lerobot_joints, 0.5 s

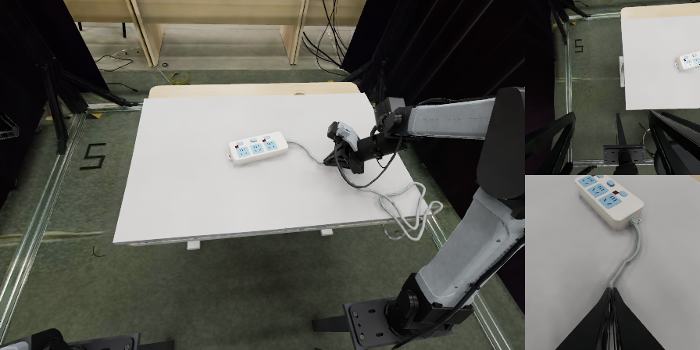R joints -10 113 69 -35 -42 -73, 390 -262 29, 24 64 -73, 92 -38 -3, 6. L joints 12 78 99 -83 5 12, 282 353 303, 48 0 -88, -3 -100 -2, 98. Camera 19 10 551, 54 -12 -83, -12 -99 7
{"right_j1.pos": -9.8, "right_j2.pos": 113.3, "right_j3.pos": 68.6, "right_j4.pos": -35.0, "right_j5.pos": -42.0, "right_j6.pos": -72.6, "right_grip.pos": 6, "left_j1.pos": 11.8, "left_j2.pos": 77.7, "left_j3.pos": 98.6, "left_j4.pos": -82.8, "left_j5.pos": 5.4, "left_j6.pos": 12.2, "left_grip.pos": 100}

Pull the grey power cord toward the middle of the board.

{"right_j1.pos": -8.6, "right_j2.pos": 116.7, "right_j3.pos": 71.4, "right_j4.pos": -27.3, "right_j5.pos": -40.5, "right_j6.pos": -63.3, "right_grip.pos": 0, "left_j1.pos": 11.8, "left_j2.pos": 77.7, "left_j3.pos": 98.6, "left_j4.pos": -82.8, "left_j5.pos": 5.4, "left_j6.pos": 12.2, "left_grip.pos": 100}
